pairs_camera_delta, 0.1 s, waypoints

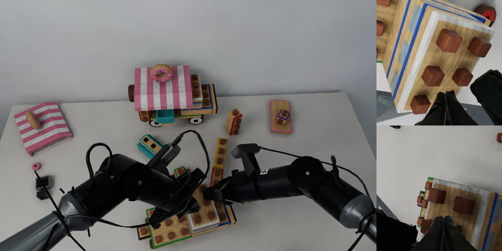R 48 150 633, -75 27 60, 62 1 78, 0. L 13 173 615, 51 42 75, 68 -73 -5, 0. Camera 800, 0 -54 -84

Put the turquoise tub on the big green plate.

R: position x=-2 y=-5 z=-16 rotation rx=+0.3 ry=-1.6 rz=-0.7 | L: position x=-3 y=-7 z=-10 rotation rx=+0.8 ry=+0.1 rz=-0.1
